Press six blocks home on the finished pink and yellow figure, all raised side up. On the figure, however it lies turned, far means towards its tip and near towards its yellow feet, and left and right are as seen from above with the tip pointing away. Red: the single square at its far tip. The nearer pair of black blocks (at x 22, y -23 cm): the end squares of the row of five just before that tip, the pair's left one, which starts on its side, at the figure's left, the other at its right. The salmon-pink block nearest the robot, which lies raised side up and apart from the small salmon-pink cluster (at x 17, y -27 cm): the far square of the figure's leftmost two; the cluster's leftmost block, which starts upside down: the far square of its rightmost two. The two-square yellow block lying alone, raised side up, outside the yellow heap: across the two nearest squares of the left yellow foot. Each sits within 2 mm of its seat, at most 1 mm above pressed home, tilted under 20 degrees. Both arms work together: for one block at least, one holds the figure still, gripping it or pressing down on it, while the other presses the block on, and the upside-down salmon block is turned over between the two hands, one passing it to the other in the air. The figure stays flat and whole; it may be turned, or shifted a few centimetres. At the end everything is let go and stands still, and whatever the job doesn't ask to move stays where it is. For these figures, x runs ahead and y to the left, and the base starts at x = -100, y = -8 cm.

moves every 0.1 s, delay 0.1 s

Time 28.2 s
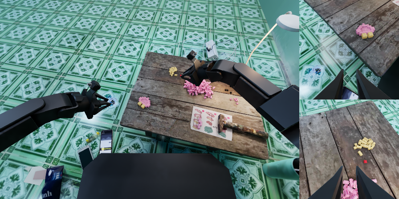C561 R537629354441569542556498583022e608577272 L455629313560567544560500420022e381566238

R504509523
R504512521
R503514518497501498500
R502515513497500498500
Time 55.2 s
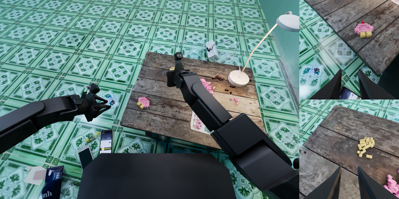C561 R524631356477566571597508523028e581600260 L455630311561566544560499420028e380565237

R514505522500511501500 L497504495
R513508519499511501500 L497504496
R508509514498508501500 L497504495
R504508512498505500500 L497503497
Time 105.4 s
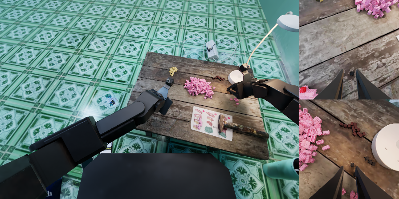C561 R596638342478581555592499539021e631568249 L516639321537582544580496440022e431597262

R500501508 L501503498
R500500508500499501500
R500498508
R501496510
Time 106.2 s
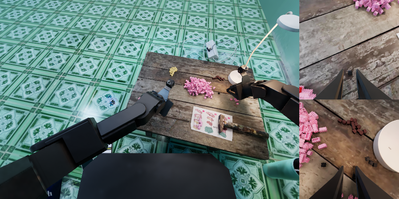C561 R597642342476582552591500541021e630569251 L517640320537582543580496440022e432597261

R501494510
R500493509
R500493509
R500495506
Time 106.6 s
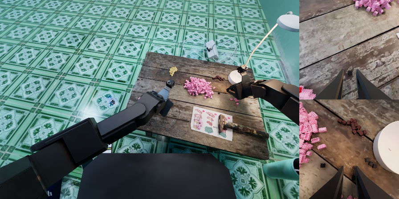C561 R597642343476582553591500541021e630569251 L517641320537582543580496440022e432597261

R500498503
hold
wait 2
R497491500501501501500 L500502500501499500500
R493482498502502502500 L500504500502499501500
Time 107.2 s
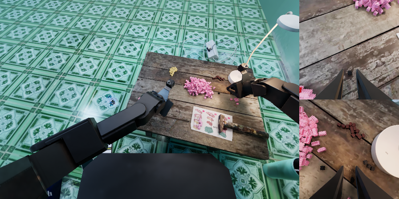C561 R597641344477581553591500541021e630568252 L517640320537582544580497440022e432597261

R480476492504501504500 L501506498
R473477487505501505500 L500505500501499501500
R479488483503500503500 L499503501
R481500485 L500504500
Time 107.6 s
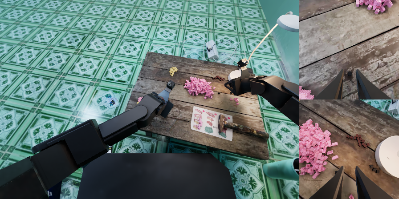C561 R589633344475577559593501538021e630569249 L517642320535582545580498441022e433598261

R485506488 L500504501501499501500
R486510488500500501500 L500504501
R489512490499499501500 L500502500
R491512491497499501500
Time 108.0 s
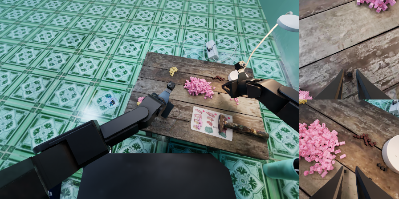C561 R586634341475576560593501537021e630570247 L517643320534582546581499441022e434598260

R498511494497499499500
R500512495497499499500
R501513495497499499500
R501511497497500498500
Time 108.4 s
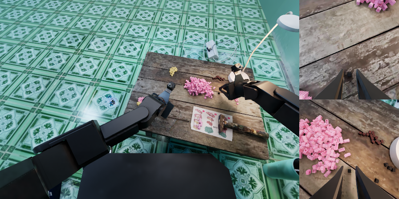C561 R584637340474577558592502538021e629572247 L517643320534582546581499441022e434598260

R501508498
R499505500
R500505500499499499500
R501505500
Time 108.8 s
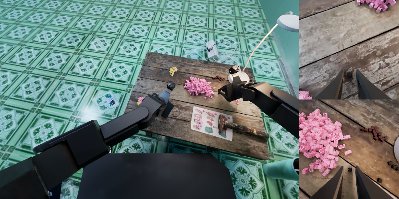C561 R584639339475579556592502539021e628572248 L517643320534582546581500441022e434598260

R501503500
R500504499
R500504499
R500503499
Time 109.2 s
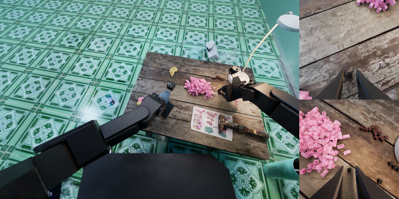C561 R584640340475580555592501539021e628572248 L517643320534582546581500441022e434598260

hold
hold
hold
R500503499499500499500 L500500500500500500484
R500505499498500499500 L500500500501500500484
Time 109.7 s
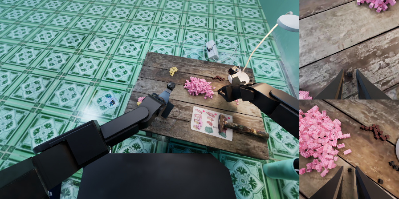C561 R584641340476580555592501539021e628573249 L517643320534582546581500441017e434598260

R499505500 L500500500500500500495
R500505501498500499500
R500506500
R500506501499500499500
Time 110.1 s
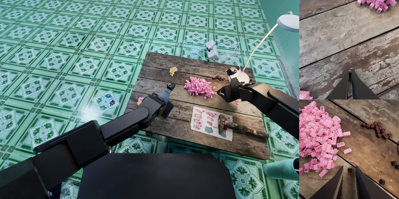C561 R584642340477581553592501539021e627573249 L517643320534581547581500441005e434598260

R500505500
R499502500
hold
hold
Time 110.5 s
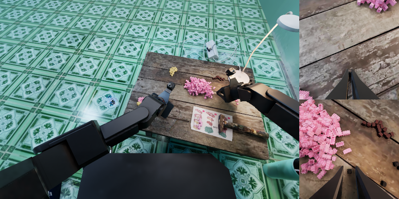C561 R584644340477582553592501539021e627573250 L517643320534582547581500441005e434598260

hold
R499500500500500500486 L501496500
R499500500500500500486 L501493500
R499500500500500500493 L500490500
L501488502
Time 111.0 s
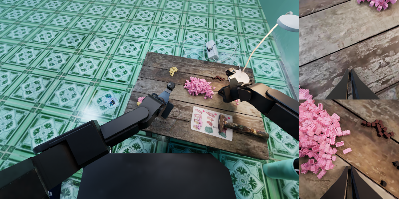C561 R584644340477582552592501539006e627573250 L517643319533583545581500442005e434598260

L501487503
L499488504
R500500500500500500507 L499488504
L498488505
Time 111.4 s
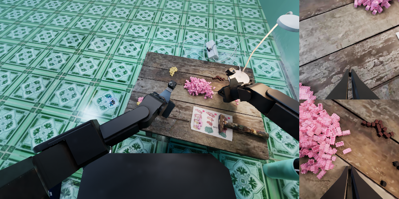C561 R584644340477582552592500539006e627573250 L518640318534583545581499441005e434598261

L497490505
L497493505
L496496505
L495497505
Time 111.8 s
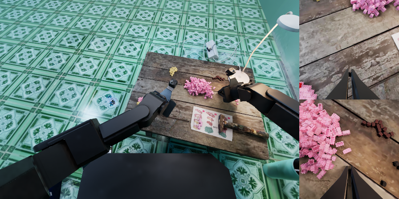C561 R584644340477582552592500539006e627573250 L518638318534582545581498441005e433598261

L495497505
L495497505
L497497505
L499498503
hold
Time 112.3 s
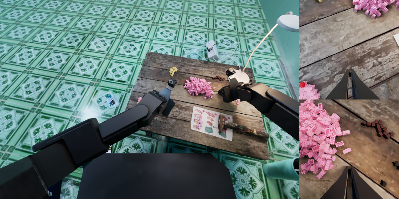C561 R584644340477582552592500539006e627573250 L517638319534582546581499441005e433597262

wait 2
R500496500 L497496503501501500500
R500492500 L493491506502501499500
R499491501 L483486514503501499500
R499491501 L477484521503501499500
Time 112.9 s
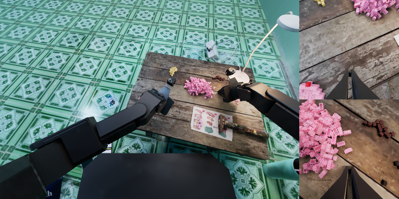C561 R584643339478583552592501539006e627573250 L516635320535581547580501440005e431596262

R501493501 L482489517
R499491500 L482493518503500498500
R499488499 L481495517502503497500
R497487498 L470497523502500500500
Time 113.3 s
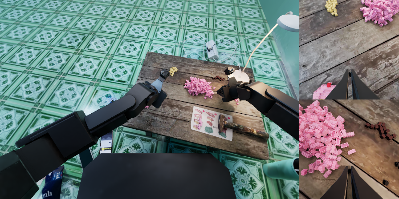C561 R582642339478583551592500540006e627573250 L509631327538578549578502437005e424593264

R488485493501497501500 L467501526503499501500
R480483488502496502500 L473508519501501499500
R471485484503493502500 L477515510498500501500
R467493477502491502500 L481514507497498502500
